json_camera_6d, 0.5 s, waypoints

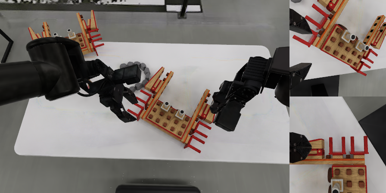R 261 49 631, 0 39 92, -86 -47 20, 0. L -39 55 635, 48 50 72, -5 83 -55, 67. Camera 740, 0 -39 -92
{"right": {"position": [0.261, 0.049, 0.631], "rotation": [-0.507, 0.793, -0.336, -0.862, -0.467, 0.197], "gripper": 0.000}, "left": {"position": [-0.039, 0.055, 0.635], "rotation": [0.875, -0.234, -0.425, -0.045, 0.833, -0.551], "gripper": 0.067}}

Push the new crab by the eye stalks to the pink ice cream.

{"right": {"position": [0.335, 0.067, 0.646], "rotation": [-0.512, 0.791, -0.335, -0.859, -0.471, 0.202], "gripper": 0.000}, "left": {"position": [0.001, 0.045, 0.623], "rotation": [0.900, -0.370, -0.231, 0.192, 0.812, -0.552], "gripper": 0.067}}
